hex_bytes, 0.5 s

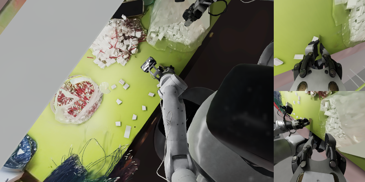R 219 1059 381, -46 76 -45, 18 58 80, 35. L 133 1185 190, -3 89 46, 64 -34 69, 1. Camera 1210, 0 100 7, 100 0 0

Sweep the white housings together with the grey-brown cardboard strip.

800800800800800800B2F8BA5367357C87BF89FFFF
